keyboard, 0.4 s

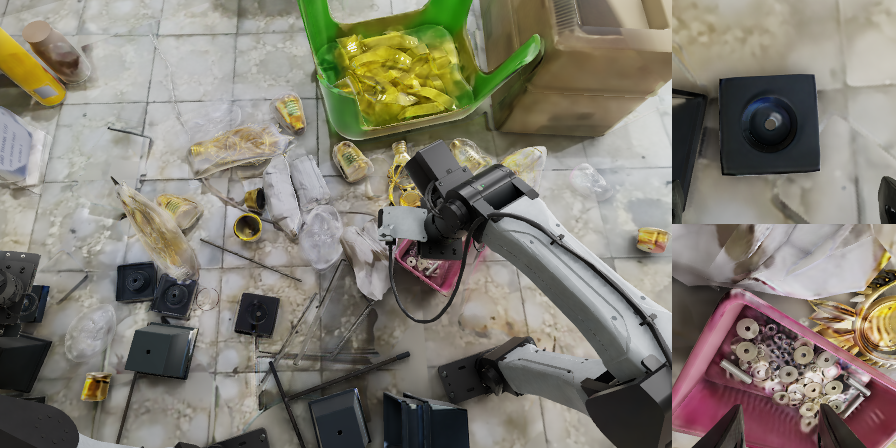R 168 640 171, -2 100 7, 5 -7 100, 37. L -592 684 71, -49 87 0, 2 1 100, 96. Camera 765, 0 96 29, 100 0 0

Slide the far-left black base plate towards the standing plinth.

R> d17 f16 w8 k1 e1 l1 x1 L> x1
